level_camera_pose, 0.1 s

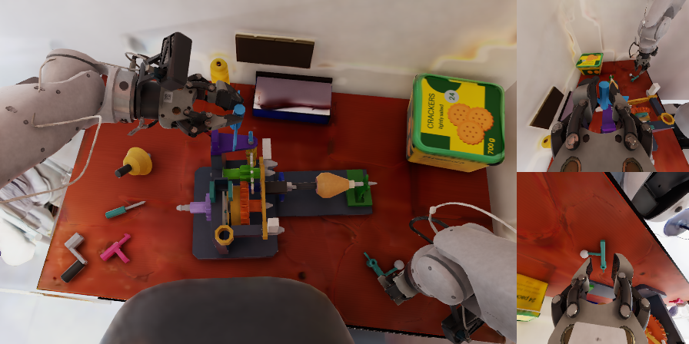R 274 792 78, -2 100 -1, -82 -2 -57, 37. L -35 527 309, 98 17 -3, -5 11 -99, 16. Camera 852, 0 93 37, 100 0 0
R568698269498600499418498443037 L491632327598517497495511401016

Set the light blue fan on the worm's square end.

R568698269499600499418499442036 L494631328600507498498504400000
